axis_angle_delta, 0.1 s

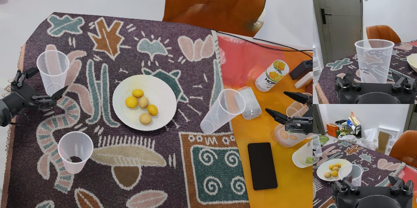R 489 -321 231, 71 50 -50, 57 -82 1, 88. L 642 235 68, 71 -67 -23, -69 -73 0, 89. Camera 153 212 865, 44 -28 -85, -12 -96 25

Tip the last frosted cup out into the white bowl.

right rotation: -0.43 0.14 0.89 0.1; gripper: 8.9
left position: -1.4 1.3 0.5; rotation: -0.18 -0.52 0.83 0.2; gripper: 8.9
